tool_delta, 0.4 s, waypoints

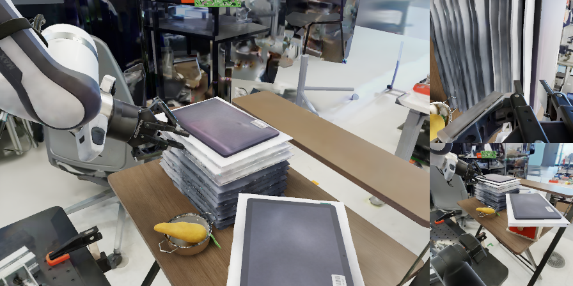R -74 385 660, 79 50 36, 43 -86 27, 24. Camera 572, 0 51 86, 100 0 0

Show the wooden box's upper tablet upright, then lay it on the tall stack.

R340462489510453527489
